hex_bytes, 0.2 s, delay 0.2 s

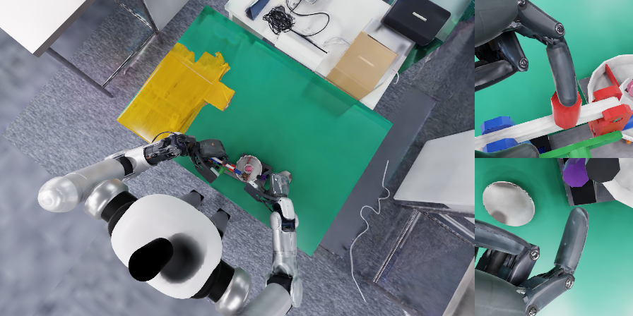R 123 1007 36, -34 91 23, 39 -9 92, 36, tips 79 128 64, 55 133 144, 33 96 74, 11 104 76, -12 113 68. L -72 946 98, 23 86 -46, -97 15 -21, 31, tips 48 -126 90, 4 -136 149, -10 -96 73, -31 -98 75, -50 -97 68. Camera 1117, 1 99 13, 100 -1 0

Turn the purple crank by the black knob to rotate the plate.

7F08017A18008008009A28008008008008008008008008008008008008008008008098117DD800800800B07800800800800800800800800800800800800800800800
